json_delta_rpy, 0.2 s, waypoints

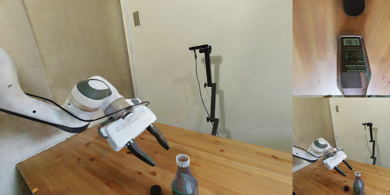R 494 -245 175, 1 -75 -66, 100 -1 2, 79. Camera 168 -477 472, 76 59 -27, 58 -81 -12

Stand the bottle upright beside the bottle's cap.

{"arm": {"position": {"x": -6.3, "y": 3.0, "z": 3.8}, "rotation": {"roll": 0.8, "pitch": 1.0, "yaw": 0.2}, "grip": 1.00}}
